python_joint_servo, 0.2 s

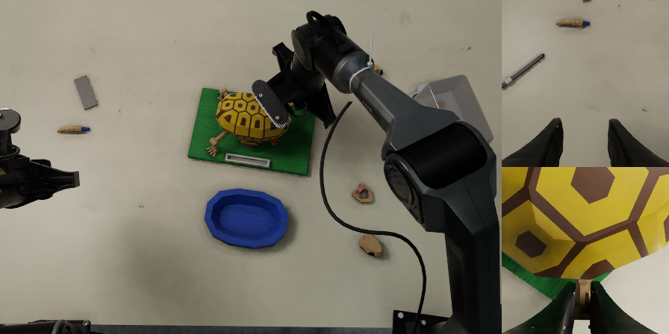R joints 27 129 -100 0 59 -97, 415 -81 49, 8 6 -100, 84 54 10, 13. L joints 5 59 -44 -3 56 4, 228 307 193, 40 1 -92, 4 -100 0, 33. Camera 7 -7 865, 33 1 -94, 0 -100 -1
right.servo_j([0.475, 2.249, -1.745, 0.007, 1.036, -1.691])
right.gripper.move(0.013)
left.servo_j([0.081, 1.034, -0.768, -0.046, 0.970, 0.067])
left.gripper.move(0.033)

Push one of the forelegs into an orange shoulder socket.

right.servo_j([0.484, 2.245, -1.746, 0.029, 1.044, -1.686])
right.gripper.move(0.000)
